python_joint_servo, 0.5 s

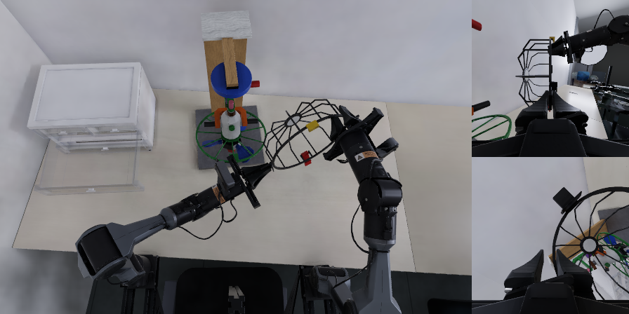R joints -7 67 -82 18 37 103, 367 -247 475, 94 19 -27, -33 45 -83, 22. L joints -54 90 -46 11 -51 -14, 266 -82 342, 50 -84 20, -87 -49 10, 5. Camera -6 -3 1088, 37 0 -93, 6 -100 2
right.servo_j([-0.118, 1.177, -1.433, 0.322, 0.639, 1.804])
right.gripper.move(0.022)
left.servo_j([-0.948, 1.578, -0.809, 0.194, -0.896, -0.247])
left.gripper.move(0.005)

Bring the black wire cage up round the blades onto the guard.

right.servo_j([-0.201, 1.059, -1.369, 0.328, 0.679, 1.732])
left.servo_j([-0.962, 1.594, -0.826, 0.162, -0.898, -0.285])
left.gripper.move(0.000)
